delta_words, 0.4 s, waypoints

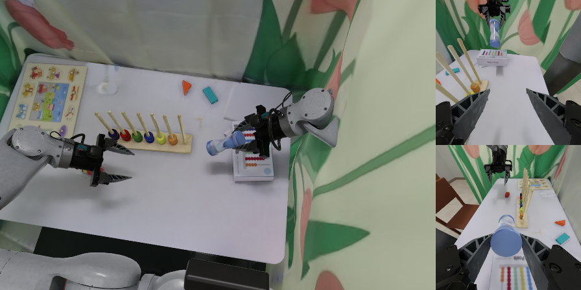R 49 869 304, -77 63 -5, -1 7 100, 43. L -248 917 244, 84 54 -3, 1 -6 -100, 66. Camera 1092, 0 95 32, 100 0 0

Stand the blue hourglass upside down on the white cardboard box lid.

R right 7 down 4 away 11 tipaway 1 tipright 7 close 43 L left 18 down 11 away 4 tipaway 2 cw 2 tipleft 8 open 1
